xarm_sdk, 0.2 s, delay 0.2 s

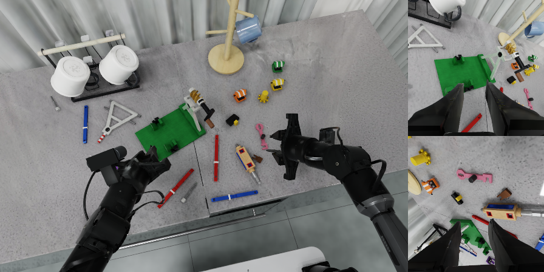R 357 -228 115, 55 31 -78, -83 16 -53, 35. L 371 93 175, 77 -29 -57, -3 -91 42, 27. Camera 141 -2 759, 39 -7 -92, -20 -98 -1
right.set_servo_cartesian([356.7, -227.9, 114.5, -145.8, 20.1, -87.7])
right.set_gripper_position(294)
left.set_servo_cartesian([371.5, 92.5, 174.8, 143.2, -45.0, 26.2])
left.set_gripper_position(230)

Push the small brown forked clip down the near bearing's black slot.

right.set_servo_cartesian([344.5, -228.1, 83.0, -159.7, 31.0, -106.6])
right.set_gripper_position(287)
left.set_servo_cartesian([371.8, 93.1, 168.3, 145.0, -44.5, 24.9])
left.set_gripper_position(242)
